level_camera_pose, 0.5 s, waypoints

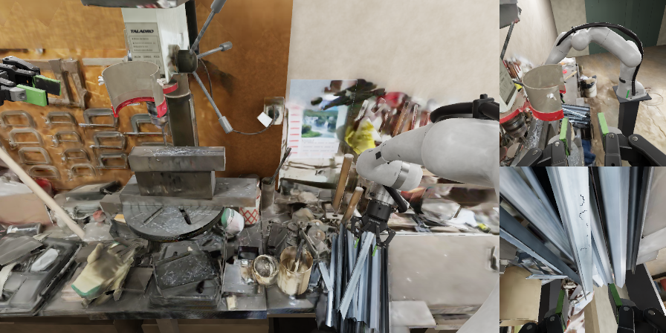R 392 771 633, -31 81 -50, 85 0 -53, 54. L -309 158 425, 96 26 1, 1 0 -100, 37. Camera 893, 1 57 82, 100 -1 0
R598693408469581450585500447054 L423539356596526501501500400037

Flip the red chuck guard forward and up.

R598679408469581450585500447088 L420539355597526500500500400088
